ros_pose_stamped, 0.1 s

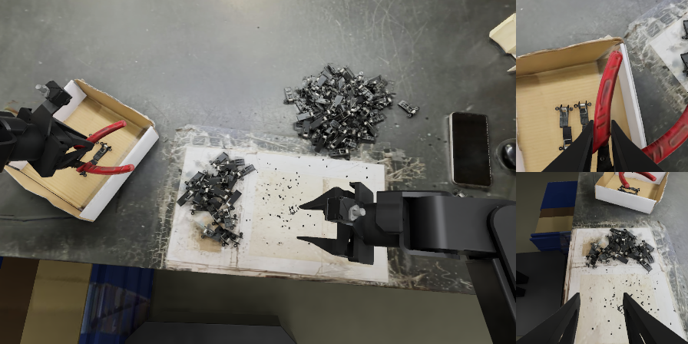R 465 -229 160, 7 80 -59, 100 -9 0, 44. L 605 172 110, 36 -31 -88, -65 -76 0, 17. Camera 408 -160 600, 29 1 -96, 3 -100 -1
right_pose: {position: {x: 0.4646, y: -0.2294, z: 0.1599}, orientation: {x: -0.658, y: -0.603, z: -0.333, w: 0.305}}
right_gripper: {position: 0.0436}
left_pose: {position: {x: 0.6053, y: 0.1718, z: 0.1095}, orientation: {x: 0.909, y: -0.338, z: 0.230, w: 0.086}}
left_gripper: {position: 0.0173}

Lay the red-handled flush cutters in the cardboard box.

right_pose: {position: {x: 0.4643, y: -0.2312, z: 0.1575}, orientation: {x: -0.659, y: -0.603, z: -0.330, w: 0.305}}
right_gripper: {position: 0.0445}
left_pose: {position: {x: 0.6275, y: 0.2131, z: 0.1148}, orientation: {x: 0.926, y: -0.286, z: 0.237, w: 0.070}}
left_gripper: {position: 0.0000}
